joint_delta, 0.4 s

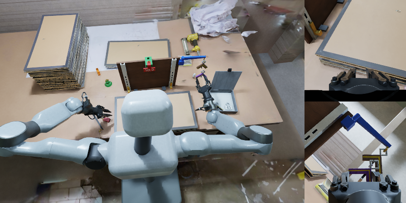R joints 21 -5 -98 106 17 28 51, 520 -431 203, 97 15 22, -5 -70 71, 56. L joints 79 27 -21 -119 -63 5 36, 344 226 87, 15 -60 -79, -97 -25 0, 27. Camera -193 -37 1215, 47 -3 -88, -9 -100 -1

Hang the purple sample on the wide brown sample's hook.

R501522498484500510515460 L500500500500500500500499
